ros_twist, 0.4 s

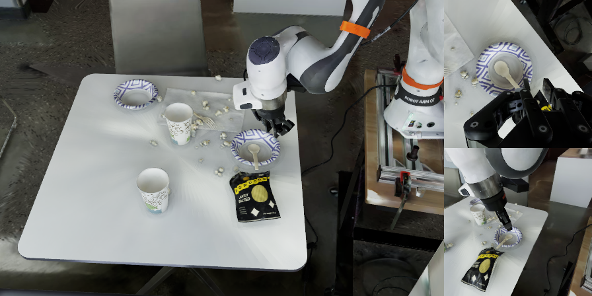R 406 277 161, -9 -26 -96, -86 51 -6, 27. Camera 351 1224 1105, 14 -66 -73, -98 -20 0

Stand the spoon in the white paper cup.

twist: {linear: {x: 0.028, y: 0.082, z: -0.092}, angular: {x: -0.18, y: 0.08, z: 0.93}}
gripper: {position: 0.026}
